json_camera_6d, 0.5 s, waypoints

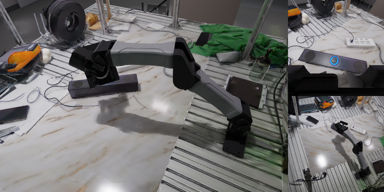R -165 -56 812, -16 -5 99, 94 -31 14, 69. Camera 645, -2 -68 -73
{"arm": {"position": [-0.165, -0.056, 0.812], "rotation": [-0.300, -0.949, -0.096, 0.940, -0.311, 0.140], "gripper": 0.069}}

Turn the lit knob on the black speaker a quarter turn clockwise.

{"arm": {"position": [-0.170, -0.069, 0.794], "rotation": [-0.245, -0.965, -0.095, 0.945, -0.260, 0.199], "gripper": 0.070}}
